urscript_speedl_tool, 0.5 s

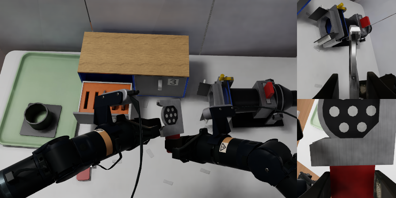R 63 658 215, -69 64 34, 72 60 34, 40. L 6 609 242, 69 53 50, 69 -70 -21, 26. Camera 956, 0 90 45, 100 0 0

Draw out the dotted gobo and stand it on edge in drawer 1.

speedl(in_tool([-0.001, 0.001, 0.000, -0.01, 0.00, 0.00]), a=5) # right
rq_move(255) # right
speedl(in_tool([0.003, 0.005, 0.052, 0.00, 0.01, 0.01]), a=5) # left
rq_move(186) # left
